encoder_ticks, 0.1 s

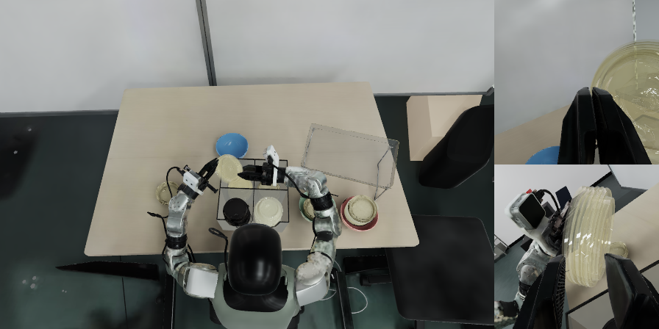R joints -73 -33 14 13 87 64 24, 317 52 272, 11 99 -8, 83 -13 -54, 30. L joints -27 34 18 -21 -39 26 -29, 349 136 276, 75 -59 32, -58 -80 -11, 3. Camera -122 11 1078, 50 3 -86, 5 -100 -1
1219,1669,2204,2201,3034,2773,2319,30,1737,2440,2255,1804,1602,2339,1717,3

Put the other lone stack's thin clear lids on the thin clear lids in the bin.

1217,1670,2206,2204,3034,2773,2321,0,1737,2440,2255,1804,1602,2339,1716,18
